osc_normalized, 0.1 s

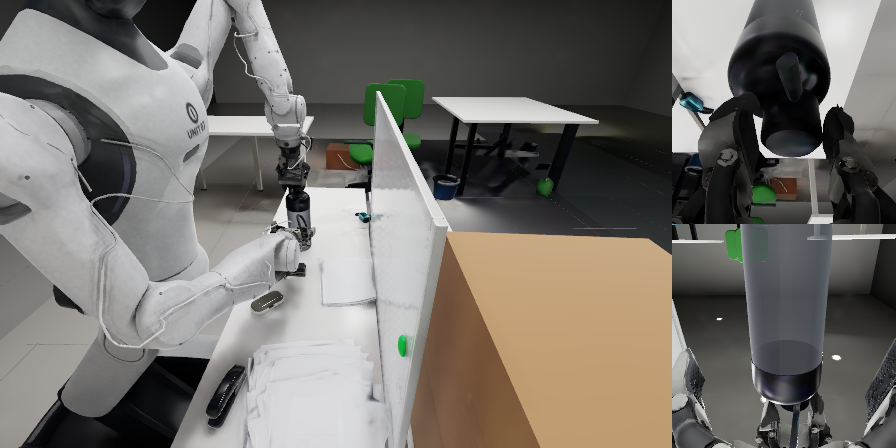R 246 286 129, 1 96 -28, -100 1 0, 120. L 240 358 243, 1 14 -99, -100 -1 -1, 44. Camera 418 -589 646, -4 87 -49, 100 5 0

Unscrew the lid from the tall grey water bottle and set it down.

[0.000, 0.031, -0.007, 0.000, 0.000, 0.000, -1.00, -0.013, -0.030, -0.015, 0.000, 0.000, 0.000, 0.64]
